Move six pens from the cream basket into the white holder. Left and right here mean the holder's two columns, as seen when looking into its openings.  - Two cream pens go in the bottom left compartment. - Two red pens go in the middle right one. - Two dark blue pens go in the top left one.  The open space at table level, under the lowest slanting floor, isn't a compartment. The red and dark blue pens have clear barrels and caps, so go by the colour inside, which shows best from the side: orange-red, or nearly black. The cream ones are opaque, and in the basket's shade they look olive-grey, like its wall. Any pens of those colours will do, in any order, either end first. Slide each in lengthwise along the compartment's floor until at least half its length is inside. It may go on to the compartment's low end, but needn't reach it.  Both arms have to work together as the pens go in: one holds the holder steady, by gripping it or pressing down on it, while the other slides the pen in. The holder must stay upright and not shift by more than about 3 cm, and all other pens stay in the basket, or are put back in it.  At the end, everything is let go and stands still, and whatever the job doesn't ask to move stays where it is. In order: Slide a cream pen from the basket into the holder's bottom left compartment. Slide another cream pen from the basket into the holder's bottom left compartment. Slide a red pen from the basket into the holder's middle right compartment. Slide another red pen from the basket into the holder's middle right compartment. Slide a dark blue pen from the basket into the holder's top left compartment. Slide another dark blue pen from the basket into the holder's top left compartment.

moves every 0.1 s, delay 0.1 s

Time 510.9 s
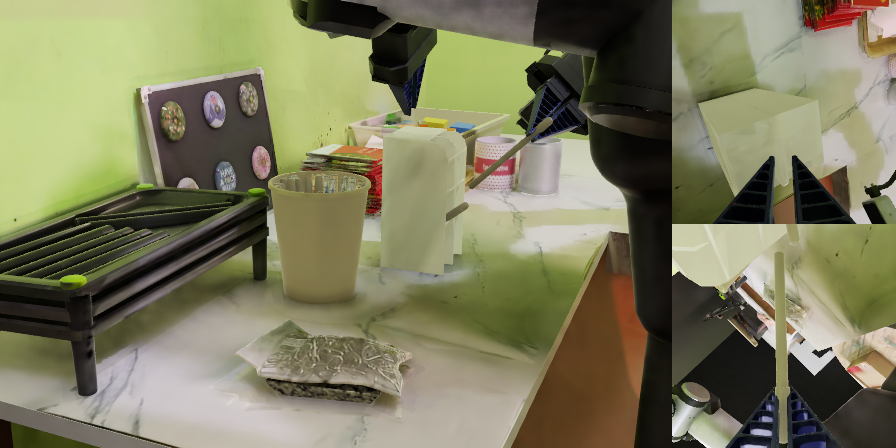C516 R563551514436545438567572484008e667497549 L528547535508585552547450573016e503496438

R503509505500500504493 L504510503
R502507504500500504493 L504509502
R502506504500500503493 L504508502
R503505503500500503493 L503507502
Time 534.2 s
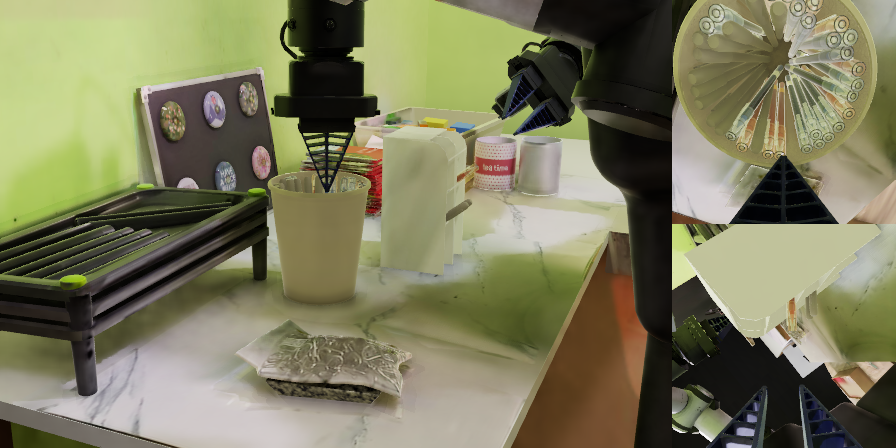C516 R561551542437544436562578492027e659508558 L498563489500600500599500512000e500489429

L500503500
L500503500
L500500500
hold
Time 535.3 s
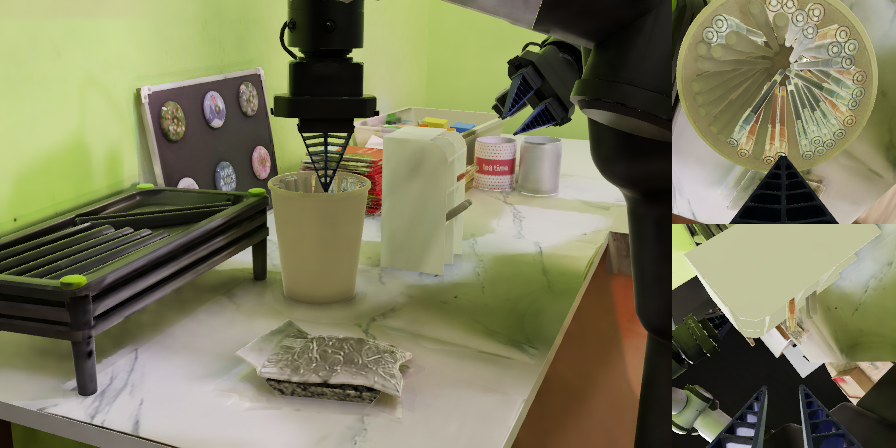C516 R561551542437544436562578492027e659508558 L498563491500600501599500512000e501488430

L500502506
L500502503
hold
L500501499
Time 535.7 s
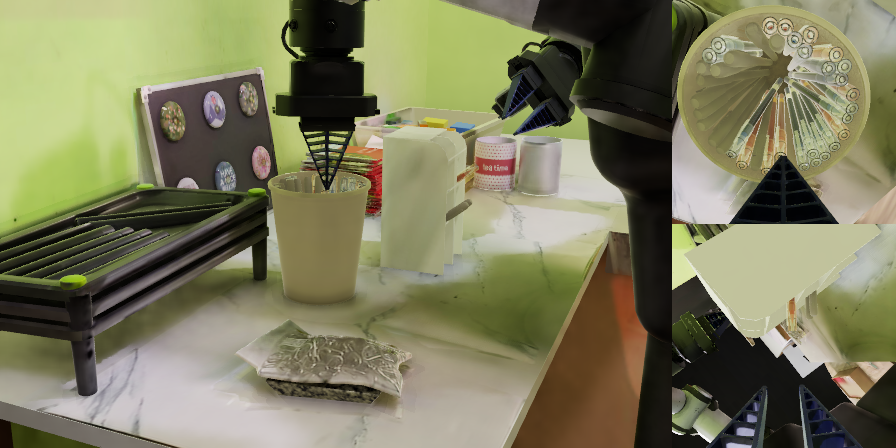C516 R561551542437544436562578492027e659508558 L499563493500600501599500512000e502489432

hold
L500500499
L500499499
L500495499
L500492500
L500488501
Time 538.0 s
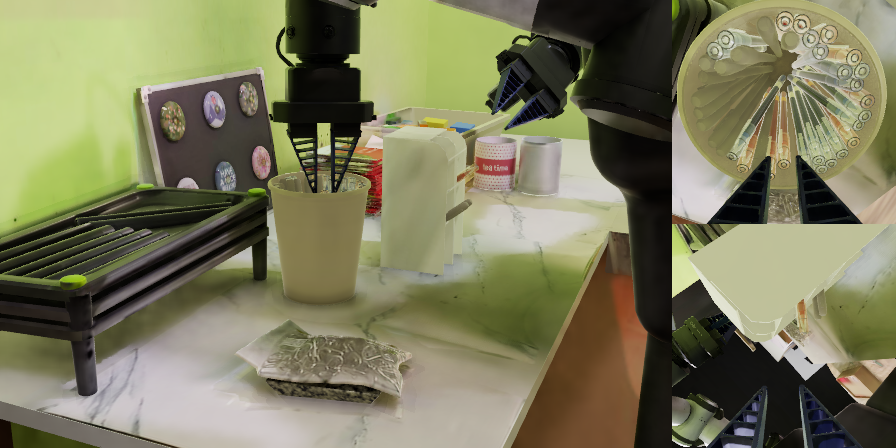C516 R555547539440550438570571489027e655502560 L498565492501600497598499518009e502490434

R481489489500501492500 L499500501500500500492
R481489488500501492500 L500489500500499500493
R474487487499503490500 L500477501500498500493
R480489489500501493500 L499479502501499500493
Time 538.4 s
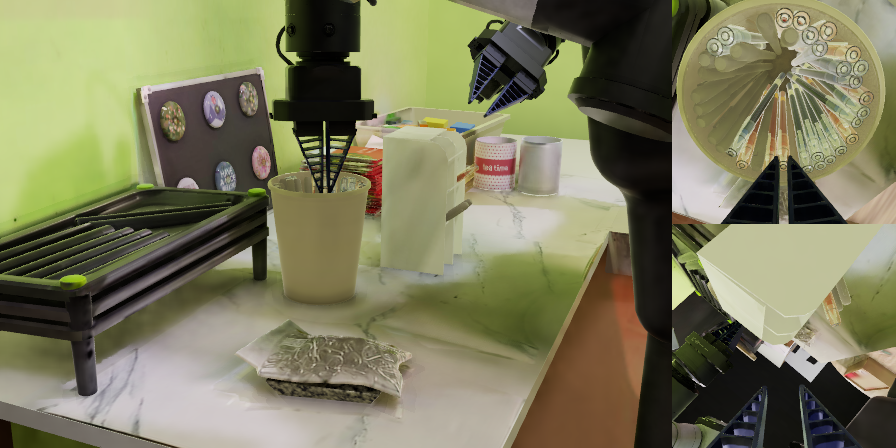C516 R545542533445557439579560485027e646493564 L498561492501600497598500519008e503487435

R481490489501501493500 L499477503501493500493
R474487487500503490500 L500470503500487500493
R479488489500501493500 L499474504501490500493
R480489491500502492500 L500475505501491500493
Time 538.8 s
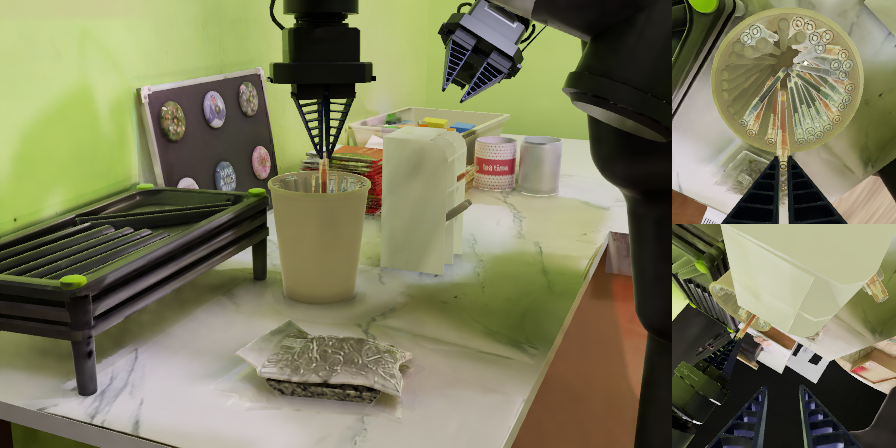C516 R537538528451563439585550483027e634482566 L498551493501600498595499531008e505483435

R474487488500503489500 L500469505502488500493
R479489490501501493500 L500474506502491500493
R481490492500502494500 L501474508505493500493
R478489491499503492500 L504469511508493500493
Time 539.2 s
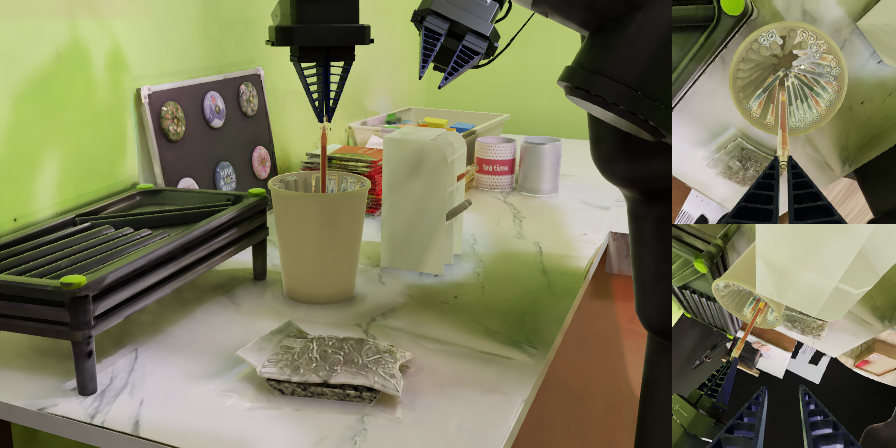C516 R529533524457568440590538479027e622472564 L498541495502600501590498544008e507478435

R478489490500502492500 L504467511510494500493
R478489490500502491500 L507471513510493500493
R477488489500502490500e467493494 L509473514510493500493
R479489490500502492500e471499497 L509476514509495500493
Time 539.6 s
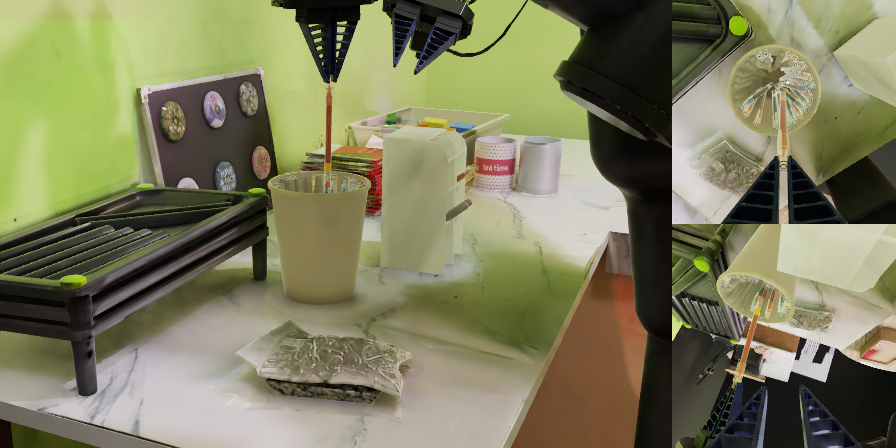C516 R520528519465573441594525475027e610466561 L501529500501599515584491553008e508474432

R483491492499502495500 L511487512507496500493
R487494493500501495500 L513496512505496500493e496505498
R490495495500501496500 L512500510504498499493e495508500
R491496496500501497500e488505501 L511501508504499499493
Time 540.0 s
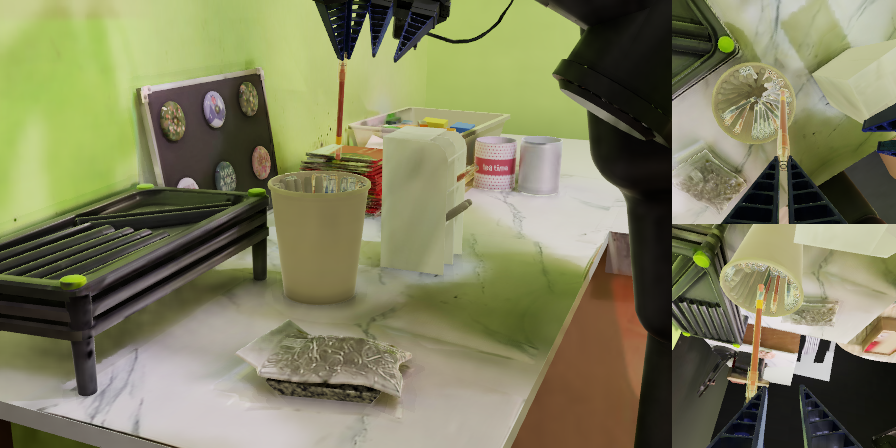C516 R514525516469575441595518473027e601466559 L505525505500597523581487557008e508473431

R493497497500500497500e491508503 L508500506503498500493
R494497496 L506500505
R494498497500500499500 L505499505502499500493
R495498497500501498500 L506499506503499500493e497506501
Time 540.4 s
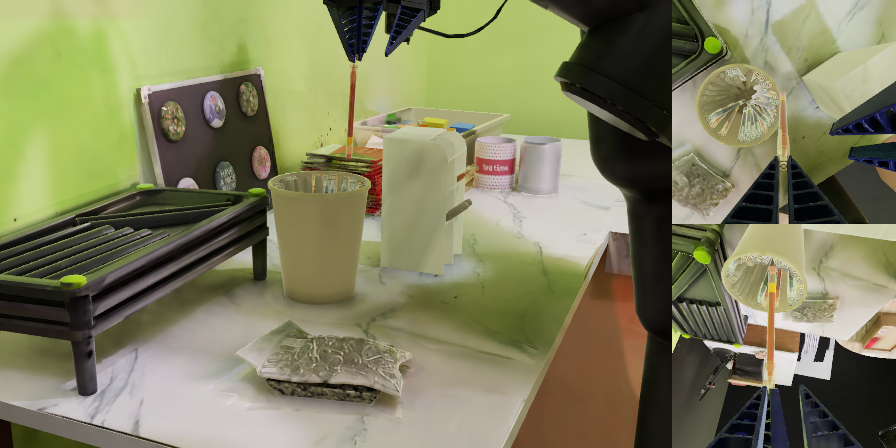C516 R512524515471576441595515473027e598467559 L507526507499597526579485559008e507474430

R495498497500501498500 L506499505503499500493e496507501
R496498497e493507503 L507501504
R498499498e496508504 L504500502
hold
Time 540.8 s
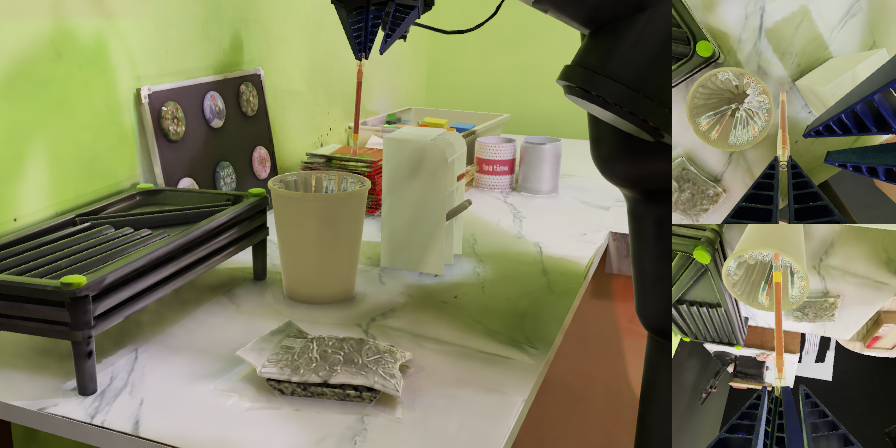C516 R511524514472576441595513472027e596468559 L509526508499596528579483559008e506475430

hold
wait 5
R497507495501500499500
R494514490
R493519486501499500500
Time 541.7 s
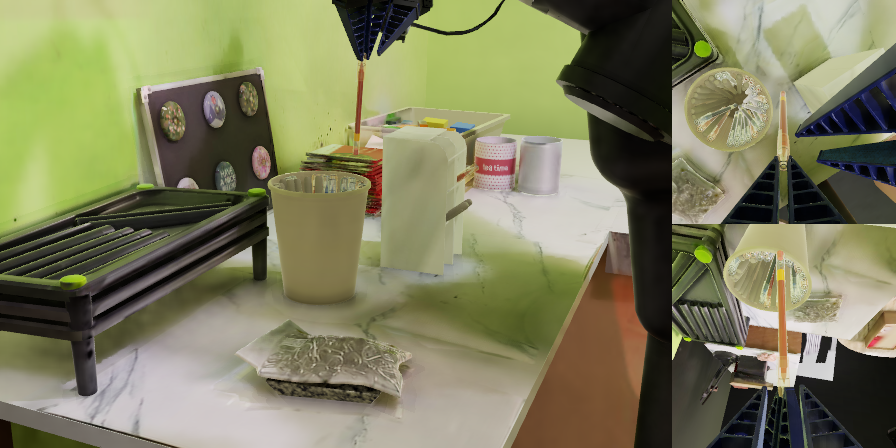C516 R509526512472576442595513472027e595469559 L509525509499596529579483559008e506475430

R494520487
R496516489
R498511492e494508503
R499506496501499500472e496507503
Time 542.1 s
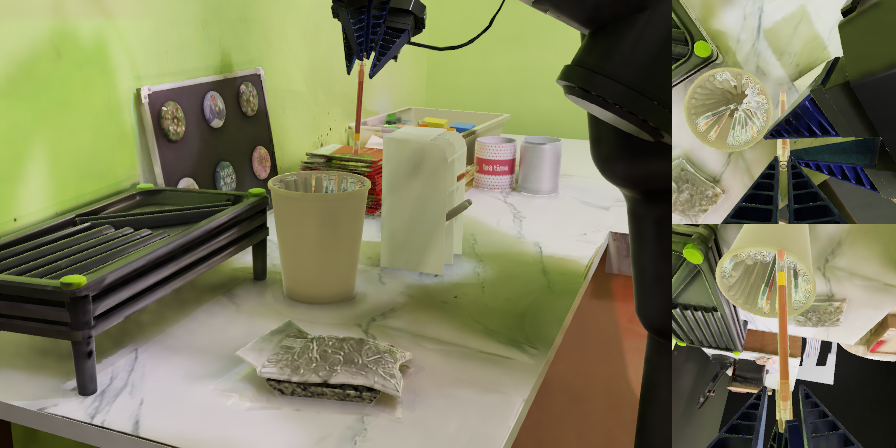C516 R507532509472577443595513472027e592470559 L509525509499596529579483559008e506475430

R499500497500499500472
R499499499500500500486
R500500499500500500492
R500500499500500500492
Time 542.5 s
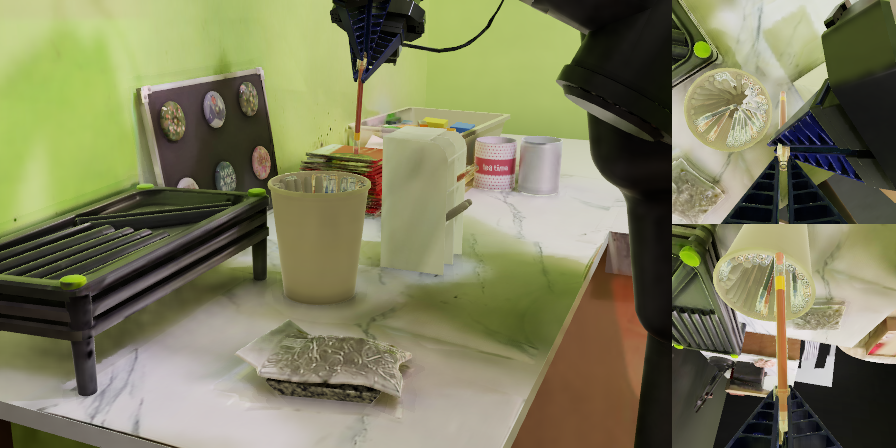C516 R507532508473577443595513473008e591471559 L509525509499596529579483559008e506475430

R499500499500500500492
L499501500500500500514
L499500500500500500508
hold
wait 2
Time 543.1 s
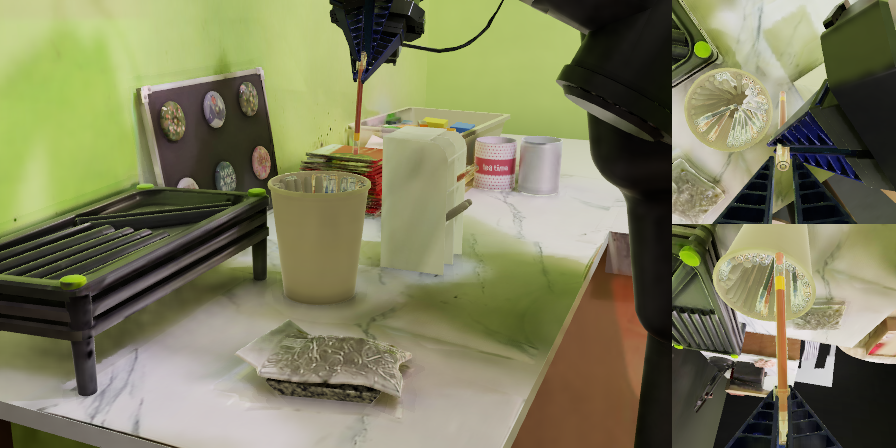C516 R507532508473577443595513473008e592471559 L509525509499596529579483559016e507475430

hold
R500501500 L500491498
R500503501 L500481495
R514497503501498505492 L501482496e502497501
R527490504501497511492 L501488498e500501501
R524489503501497509492 L501495499
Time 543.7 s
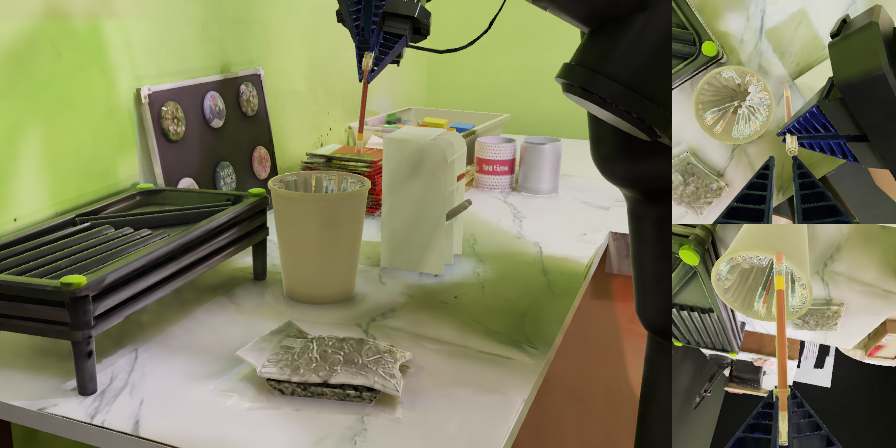C516 R512531510467575443594521474008e598471561 L509520507499596528579484559016e507474430

R525492500501497508492 L503502505502499499500
R531491502501497510492 L506508510503498498500
R536491504501497511492 L508510512503498498500
R522495501501497507492 L506506507
